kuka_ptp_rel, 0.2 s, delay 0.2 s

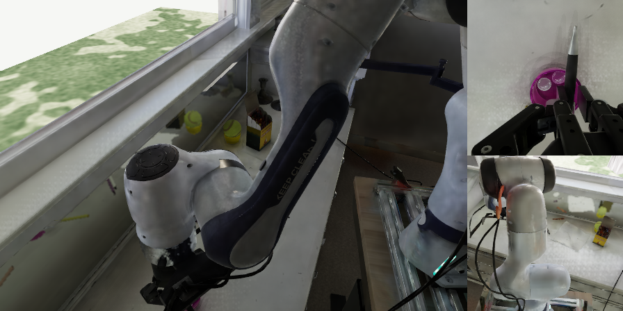R joints 9 26 14 -119 -11 145 69, 537 236 51, 0 0 -100, 60 80 1, 18. Camera 378 511 645, 15 -77 -63, -98 -19 0

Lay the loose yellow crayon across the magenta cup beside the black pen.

PTP_REL {A1 -2.42, A2 -1.07, A3 -0.02, A4 0.52, A5 2.21, A6 -2.17, A7 -2.06}
GRIP(26.9)
